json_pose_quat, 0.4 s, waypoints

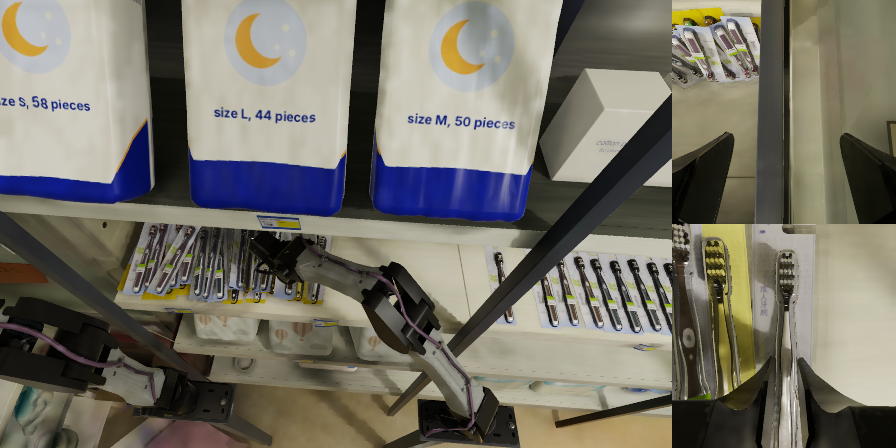R 345 51 28, 69 -23 -69, -4 -96 27, 17. L 108 590 213, 48 0 -87, 0 100 0, 87. Camera -110 -17 912, 55 3 -84, 7 -100 2
{"right": {"position": [0.345, 0.051, 0.028], "rotation": [0.136, 0.919, 0.032, 0.370], "gripper": 0.017}, "left": {"position": [0.108, 0.590, 0.213], "rotation": [0.250, 0.001, 0.968, -0.001], "gripper": 0.087}}

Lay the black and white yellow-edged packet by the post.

{"right": {"position": [0.336, 0.004, 0.041], "rotation": [0.146, 0.915, 0.039, 0.373], "gripper": 0.003}, "left": {"position": [0.108, 0.589, 0.214]}}
